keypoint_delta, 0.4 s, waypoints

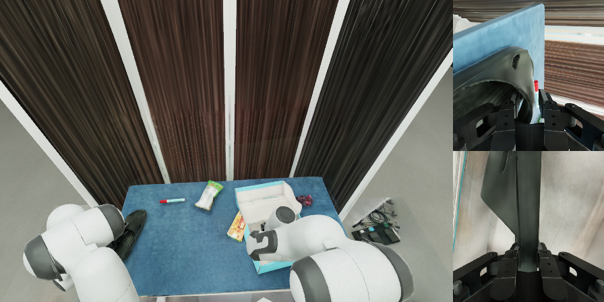R 172 1073 439, -7 99 12, 48 14 -86, 15. L -520 1086 511, 37 38 85, 6 -92 38, 26. Camera 1154, -1 73 69, 100 2 0

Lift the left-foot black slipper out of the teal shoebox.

R525487473489502471480498502 L479462436502493502502502499
